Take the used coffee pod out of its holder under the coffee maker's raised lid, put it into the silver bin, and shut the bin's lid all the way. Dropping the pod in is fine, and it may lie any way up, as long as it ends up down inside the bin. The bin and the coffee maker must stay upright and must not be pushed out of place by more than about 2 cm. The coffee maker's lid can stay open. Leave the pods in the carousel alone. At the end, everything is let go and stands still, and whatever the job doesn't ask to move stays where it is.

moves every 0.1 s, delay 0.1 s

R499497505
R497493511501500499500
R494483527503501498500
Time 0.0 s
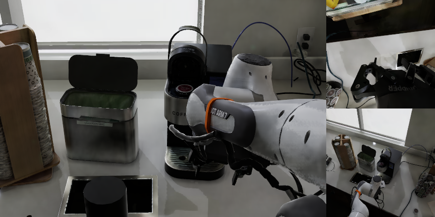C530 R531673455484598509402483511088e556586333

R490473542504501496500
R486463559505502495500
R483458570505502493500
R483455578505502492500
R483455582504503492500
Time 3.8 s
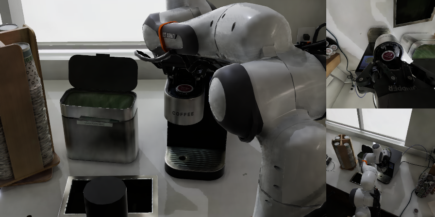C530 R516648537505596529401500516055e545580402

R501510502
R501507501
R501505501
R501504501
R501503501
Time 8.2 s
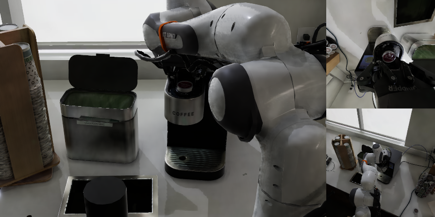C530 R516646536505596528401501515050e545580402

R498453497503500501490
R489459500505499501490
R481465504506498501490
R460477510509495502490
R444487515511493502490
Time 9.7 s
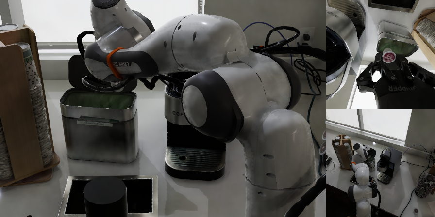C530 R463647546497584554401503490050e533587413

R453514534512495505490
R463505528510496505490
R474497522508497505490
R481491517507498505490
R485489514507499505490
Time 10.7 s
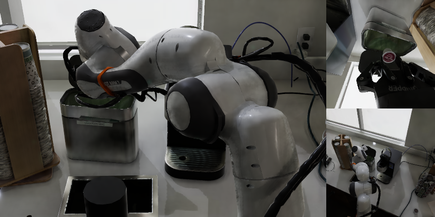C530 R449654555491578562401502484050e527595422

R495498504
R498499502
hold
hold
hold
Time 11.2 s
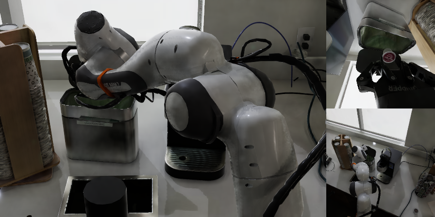C530 R447653557490577563401500484050e526596423

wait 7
R501500498500500500520
R501500498500500500520
R501500498500500500520
R501500498500500500512
hold
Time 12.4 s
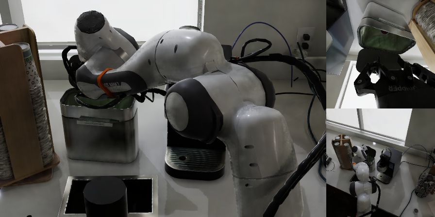C530 R447653557490577563401500484068e526596423

hold
hold
hold
hold
hold
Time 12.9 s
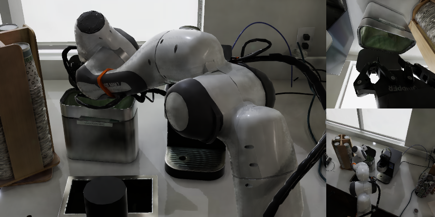C530 R447654557490577563401500484070e526596423

hold
hold
hold
hold
hold
hold
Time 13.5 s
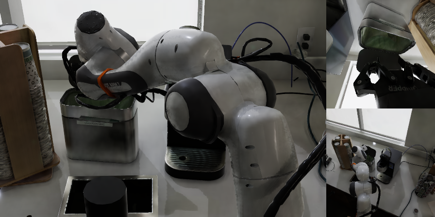C530 R448653556490577563401500484070e526596422

hold
R500495507502500500460
R501490512504500500460
R503475528509500501460
R505462542513500502460
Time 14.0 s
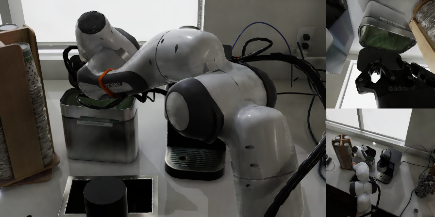C530 R448651558490575566401500484048e527596423

R505452553517500503460
R503450560518500503461
R498464560516500503470
R493477557513500503479
R488498552508499502489
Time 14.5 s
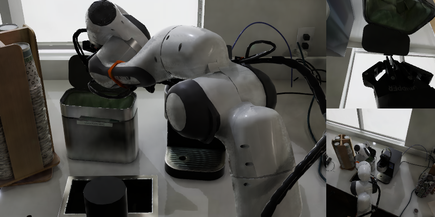C530 R453634573488561578401501484006e527599426

R486512549505499501500
R486520538503499500500
R488522529
R491518515
R493512504
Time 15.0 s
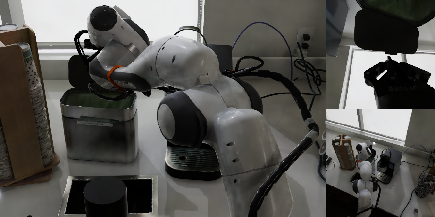C530 R451639584487557581401499485000e523609434

R494506495
R496503489
R497503484
R500501480
R501501476
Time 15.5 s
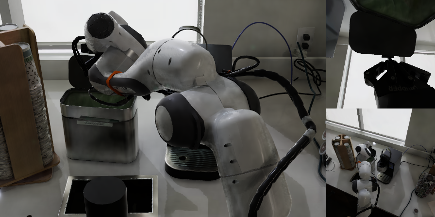C530 R448640581486556582401500483000e522608432

R502502473
R501504468
R501505465
R501505467
R501505470
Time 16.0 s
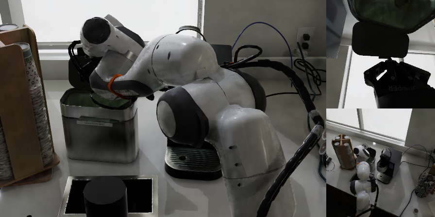C530 R447640573486555582401500484000e523602427

R502504479
R503503487
R503503493
R502502497
R500502498
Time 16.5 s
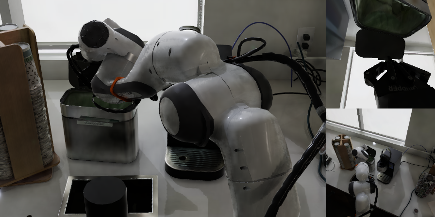C530 R448641567487556582401500484000e524597422

R499501499
R498501499
hold
hold
hold
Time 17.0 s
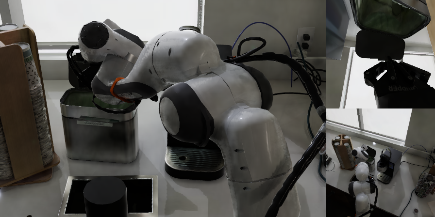C530 R447642567487556582401500484000e524597422

hold
R503497497500500500540
R505495493500500500540
R510489482500500500540
R515484472500500500540
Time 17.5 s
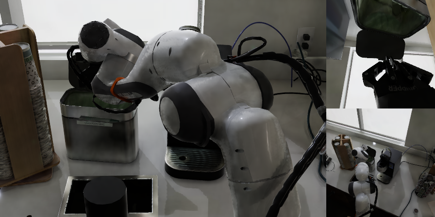C530 R448640566487556582401500484020e525595420

R518482466500500500540
R520482463500500500540
R517487468500500500540
R513492474499500500540
R508497483499500500533
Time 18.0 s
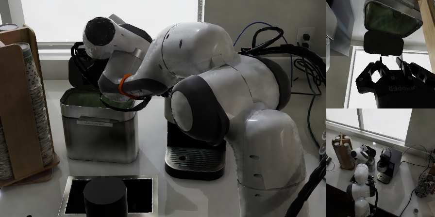C530 R453634557487555582401500484059e529589413

R503500490499499500524
R500502495499499500515
R499502498500499500506
R498501500
R498500500
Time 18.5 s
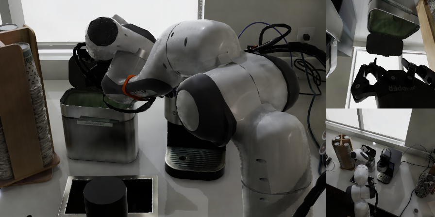C530 R455634554487556582401500484088e531586409

R498499500
R498499500
hold
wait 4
R502500508499500500460
R505500515498501500460
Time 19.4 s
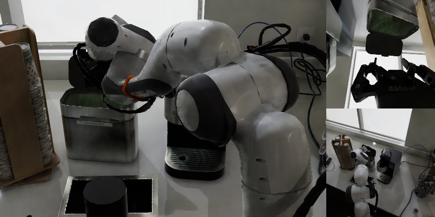C530 R455634553487556582401500484086e531586410

R510501533495501500460
R515502550493501499460
R517504564491501498460
R515507572490501498460
R510511569491500499460
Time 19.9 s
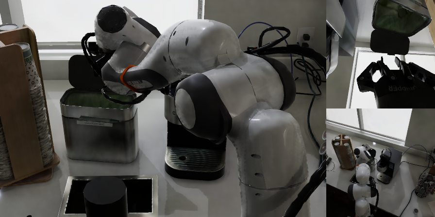C530 R461633564489560579401500486043e531590415

R505514565491500499462
R499521553493499500471
R495526543495499501481
R493529531496499501490
R494530522496499501500
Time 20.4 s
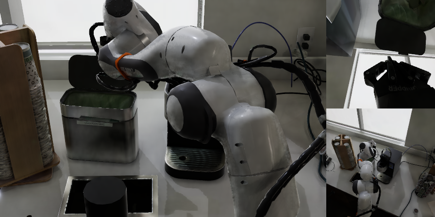C530 R465637581491565576401502487000e527602429

R496525512496499501500
R497519506497499501500
R498512503497499501500
R498507503
R498506502
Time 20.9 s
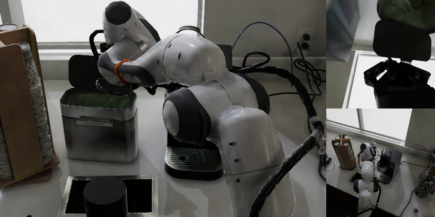C530 R464644584492566575401502488000e526607433

R498506502
R498506502
R498506502
R498506503
R499505503
R500503503
R501502502
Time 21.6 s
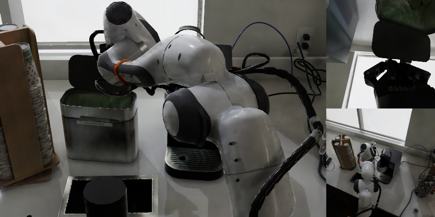C530 R463645584490567574401500487000e526608434

hold
hold
hold
hold
hold
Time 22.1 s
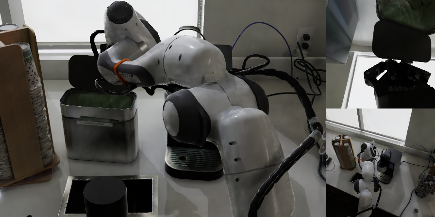C530 R464645585490567573401500487000e526608434

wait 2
R500499495
R500499490
R499498485
R499498479
R499498473
R499498468
R500500465
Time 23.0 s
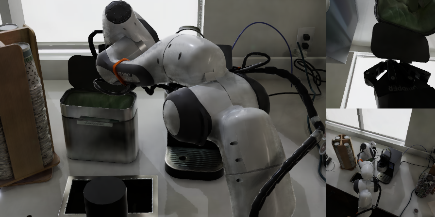C530 R462645581489568573401500485000e526606432

R502501464
R504502462
R506503460
R507503463502502500500
R508503467502502501500
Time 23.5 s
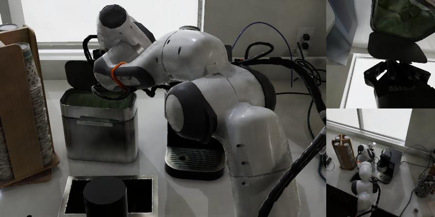C530 R459646571489569572401500485000e527599426

R510501475503502501500
R511500482503502501500
R510499488503502501500
R509499491
R507498492
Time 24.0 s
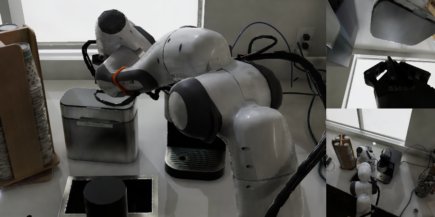C530 R460647567489569572401500485000e528595422

R507497493
R506499492
R505501493
R503503495
R501504497
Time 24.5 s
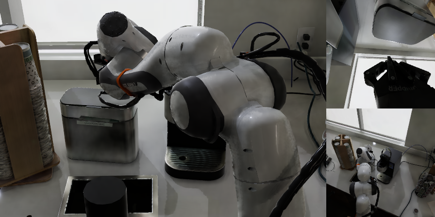C530 R462646565490567574401500487000e529593420

R499503500
R498502502
R498500503
R498499503
R498499503
R498499503
R498499503
R499499503
R499500503
R499500503
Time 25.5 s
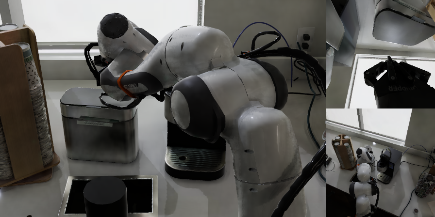C530 R462646565490567574401500487000e529593419

R499501503
R499501502
R499502502
R499502502
hold
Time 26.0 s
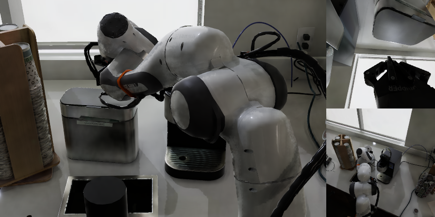C530 R461646565490567574401500487000e529593419

hold
hold
hold
hold
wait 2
R500498494499499499540
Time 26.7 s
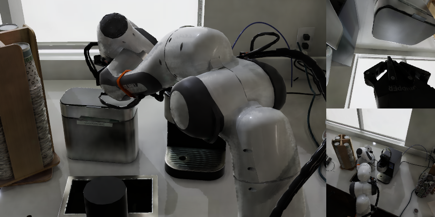C530 R461646566490566574401499487000e529593420

R499496490499499499540
R498490477499500499540
R497483465499500500540
R498480457499500500540
R502480452499501500540
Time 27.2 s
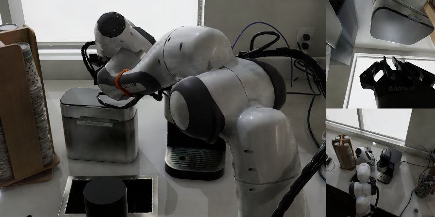C530 R458643562488566574401500484037e529591417

R506486457498502499540
R508491463498503499540
R509497473498503500532
R509501480499502500524
R509503485499502500515
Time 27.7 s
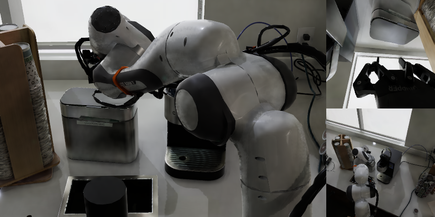C530 R457638553489566574401500484081e531587411

R508503488499502500506
R507502489
R507500490
R506500491
R505499493
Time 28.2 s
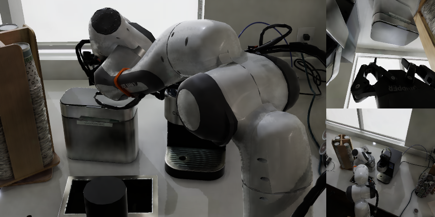C530 R458639552489567574401500486088e532586409

R503499495
R502500498
hold
R499501502
R499501502
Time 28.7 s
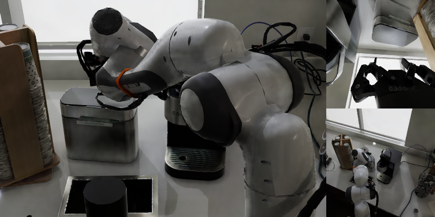C530 R460639550490567574401500486088e533585407

R499501503
R498500503
R498500503
R498500502
R498500502
R499500503
R499500503
R499500503
R498500503
R498500502
R498500502
hold
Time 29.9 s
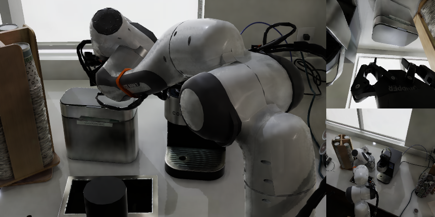C530 R460639550490567574401500486088e532585408

hold
hold
hold
hold
hold
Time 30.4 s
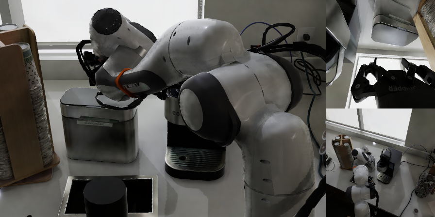C530 R459639550490567574401500486088e532585408

done
